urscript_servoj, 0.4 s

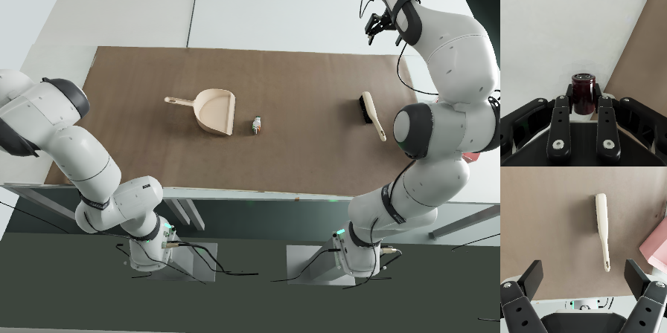R joints 2 0 -4 -85 -2 85 3, 548 -423 372, -2 -3 -100, -6 -100 4, 88. L joints 25 13 26 -121 -11 134 42, 337 878 38, 2 0 -100, 32 -95 1, 29. Camera -276 13 1060, 44 1 -90, 3 -100 1
servoj([0.0375, 0.0044, -0.0637, -1.4909, -0.0408, 1.4832, 0.0543]) # right
rq_move(0) # right
servoj([0.4360, 0.2227, 0.4491, -2.1143, -0.1887, 2.3364, 0.7393]) # left
rq_move(172) # left

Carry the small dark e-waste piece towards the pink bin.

servoj([0.3951, -0.0131, 0.4456, -2.1303, -0.0212, 2.1336, 0.6002]) # left
rq_move(254) # left
